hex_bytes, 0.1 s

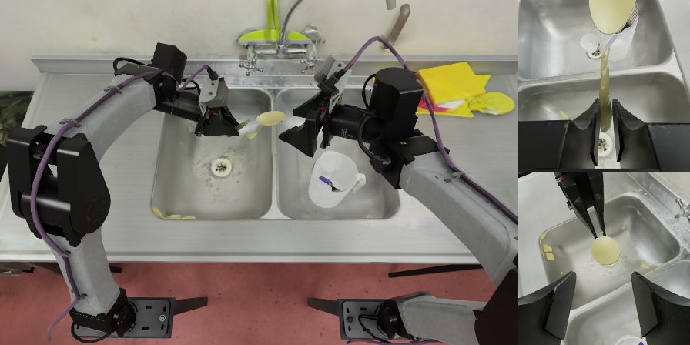R 68 503 318, -89 24 40, 43 12 89, 67. L -54 584 355, 93 37 -10, -12 3 -99, 14. Camera 870, 0 92 38, 100 0 0

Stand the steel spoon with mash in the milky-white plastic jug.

80080080080080080037E804804800800800800FFF
